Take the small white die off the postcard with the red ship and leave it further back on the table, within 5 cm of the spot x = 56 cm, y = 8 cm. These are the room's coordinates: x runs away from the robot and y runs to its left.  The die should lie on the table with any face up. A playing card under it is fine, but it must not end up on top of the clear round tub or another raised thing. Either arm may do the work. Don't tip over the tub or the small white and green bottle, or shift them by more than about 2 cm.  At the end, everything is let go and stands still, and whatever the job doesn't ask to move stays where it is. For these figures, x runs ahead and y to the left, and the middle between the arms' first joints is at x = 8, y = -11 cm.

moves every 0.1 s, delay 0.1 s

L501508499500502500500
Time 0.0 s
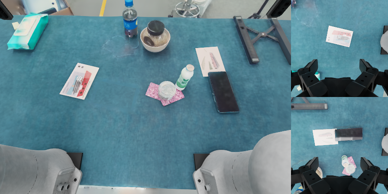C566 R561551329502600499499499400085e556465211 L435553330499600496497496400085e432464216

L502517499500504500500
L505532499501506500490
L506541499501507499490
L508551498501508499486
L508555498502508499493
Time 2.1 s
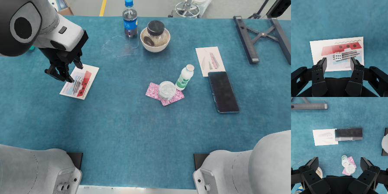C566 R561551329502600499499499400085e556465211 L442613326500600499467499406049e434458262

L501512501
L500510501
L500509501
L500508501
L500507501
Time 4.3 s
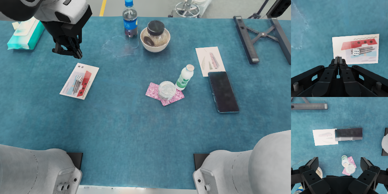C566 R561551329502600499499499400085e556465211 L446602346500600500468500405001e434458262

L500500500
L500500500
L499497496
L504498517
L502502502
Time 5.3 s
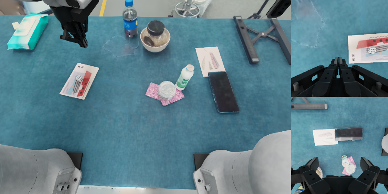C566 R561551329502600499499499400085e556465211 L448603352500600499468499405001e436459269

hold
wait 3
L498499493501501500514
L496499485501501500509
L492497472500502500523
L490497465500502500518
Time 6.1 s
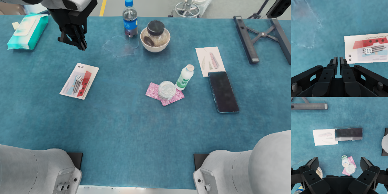C566 R561551329502600499499499400085e556465211 L446602344500600499466499406019e435458263

L490499461500502500525
L490502460500503500516
L492511471500502500525
L493517482501501500517
L496518493501501500508
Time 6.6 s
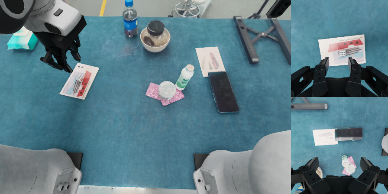C566 R561551329502600499499499400085e556465211 L442605329500600499463499407049e433457253

L498514497
L499506501
L499502501
hold
hold
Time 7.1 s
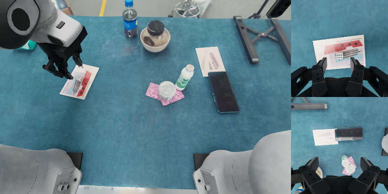C566 R561551329502600499499499400085e556465211 L442608328500600499463499407049e434457259

L499507499
L499514498
L500519498500499500500
L500517500
L500513501
L500511501
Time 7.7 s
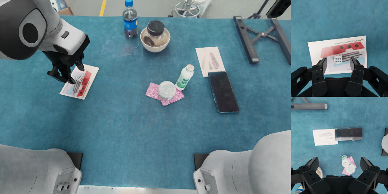C566 R561551329502600499499499400085e556465211 L442615327500600499464499407049e435459267

L500509501
L500508501
L500506501
L500506501
L501504501501500500460
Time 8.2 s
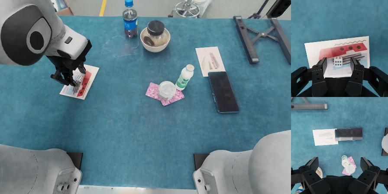C566 R561551329502600499499499400085e556465211 L441619328500600499464499407049e435460272

L501503501501500500460
L500501500501500500460
L500501499500500500464
L500500499500500500474
L500500500500500500483
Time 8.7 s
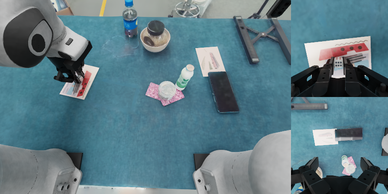C566 R561551329502600499499499400085e556465211 L442620328500600500464500407017e435460272

L500500500500500500484
L500500500500500500484
L500492500
L501483501
L503470509
L504463517
L508467534
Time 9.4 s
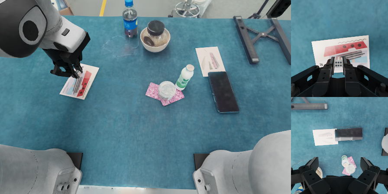C566 R561551329502600499499499400085e556465211 L443607333500600501464501407017e435459267

L511474546
L514489554
L514499556
L512510551
L511515546
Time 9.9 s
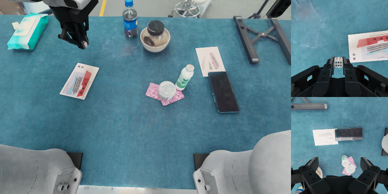C566 R561551329502600499499499400085e556465211 L449604357500600500464500407017e436461273

L508519533
L506520525
L503519514
L503518510
L502514506
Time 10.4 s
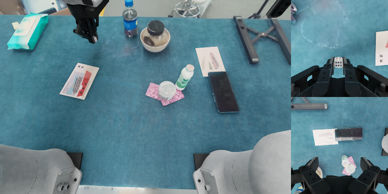C566 R561551329502600499499499400085e556465211 L452615369500600500464500407017e439468290

L501512505
L501510503
L501509502
L500507502
L500505502
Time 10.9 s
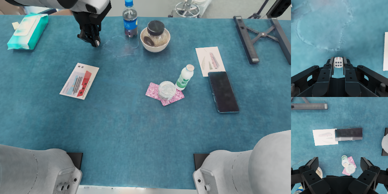C566 R561551329502600499499499400085e556465211 L452620369500600500464500407017e440471294

L500502502
hold
hold
hold
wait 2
L500501500500500500522
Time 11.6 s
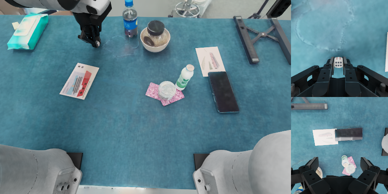C566 R561551329502600499499499400085e556465211 L452620370500600500464500407017e440471295

L500501500500500500522
L501499500500500500522
L501497500500500500513
L500489499500500500515
L500481498500500500510
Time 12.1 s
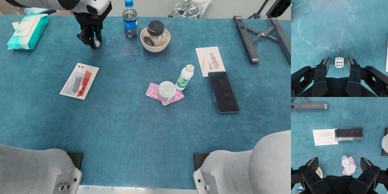C566 R561551329502600499499499400085e556465211 L452618370500600500464500407046e439469291

L499467494500500500523
L499460490499500500516
L498456484499500500528
L498457482499500500520
L498465481500500500516
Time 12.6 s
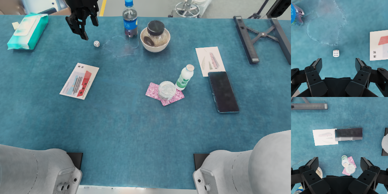C566 R561551329502600499499499400085e556465211 L451597365500600500464500407078e437462277

L498472483500500500508
L499483486500500500506
L499488490
L500495495
L500498497
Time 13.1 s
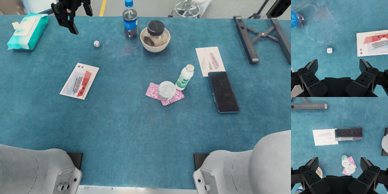C566 R561551329502600499499499400085e556465211 L450590361499600500464500407085e435459266

L500500498
hold
hold
hold
hold
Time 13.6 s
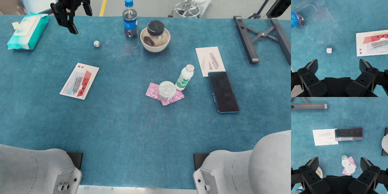C566 R561551329502600499499499400085e556465211 L450590360499600500464500407085e435458266

hold
hold
hold
hold
hold
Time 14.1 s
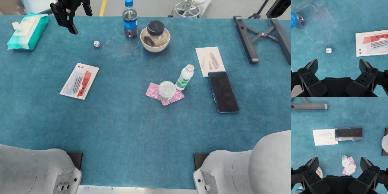C566 R561551329502600499499499400085e556465211 L450590360499600500464500407085e435458265

hold
hold
hold
hold
hold
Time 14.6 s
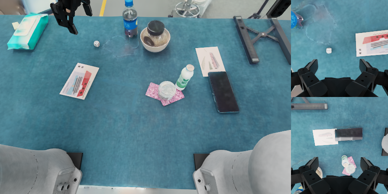C566 R561551329502600499499499400085e556465211 L450590360500600500464500407085e435458265

done
